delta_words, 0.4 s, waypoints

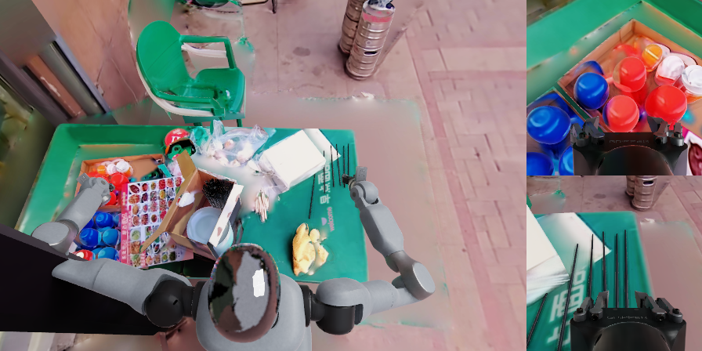R 384 1342 687, 7 75 66, 100 0 -10, 40. L -745 1320 581, -37 87 33, 67 0 74, 75. Camera 1417, -1 89 46, 100 1 0

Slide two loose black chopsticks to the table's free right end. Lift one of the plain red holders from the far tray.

R right 13 down 40 away 86 tipaway 0 close 1 L left 14 down 20 away 8 tipaway 1 close 1
